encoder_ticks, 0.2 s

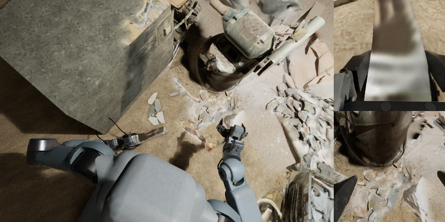R joints -86 38 19 137 59 -31 38, 420 -213 373, 81 12 -57, 15 -99 0, 101. L joints 90 -37 18 -78 -20 -28 -1, 148 224 8, 52 -56 -65, -73 -68 0, 66. Camera 115 6 1428, 20 9 -98, 42 -91 0
1070,2480,2266,3610,2720,1694,2479,101,3071,1624,2249,1164,1818,1728,2039,66

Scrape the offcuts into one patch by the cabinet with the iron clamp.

1070,2480,2266,3610,2720,1694,2479,101,3072,1626,2249,1160,1816,1731,2039,26
